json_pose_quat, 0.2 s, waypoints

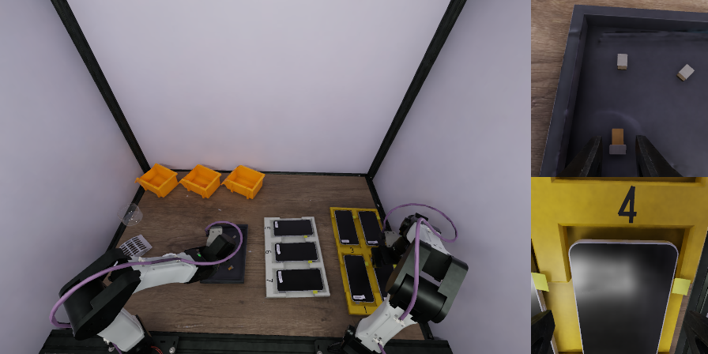R 258 -491 50, 1 -1 -100, 0 -100 1, 87. L 309 130 33, 65 5 -75, 10 -100 2, 21. Camera -83 -48 859, 69 0 -73, 2 -100 1
{"right": {"position": [0.258, -0.491, 0.050], "rotation": [0.004, 1.000, -0.001, 0.004], "gripper": 0.087}, "left": {"position": [0.309, 0.130, 0.033], "rotation": [0.007, -0.935, -0.048, -0.350], "gripper": 0.021}}

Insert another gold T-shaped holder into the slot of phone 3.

{"right": {"position": [0.291, -0.467, 0.060], "rotation": [-0.001, 1.000, -0.010, -0.002], "gripper": 0.088}, "left": {"position": [0.306, 0.130, 0.024], "rotation": [0.017, -0.939, -0.040, -0.340], "gripper": 0.022}}
